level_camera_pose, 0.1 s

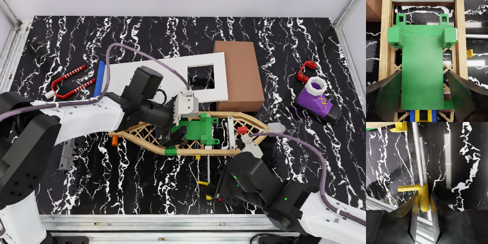R 85 705 158, -46 78 43, 84 54 -9, 16. L 15 690 320, 83 56 -2, -1 -1 -100, 66. Camera 724, 1 89 45, 100 -1 0
R521676290454578543584554491016 L504672330583556498499499400066

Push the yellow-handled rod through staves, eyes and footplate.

R521675293456577545584553491011 L504672330583556499499499400065
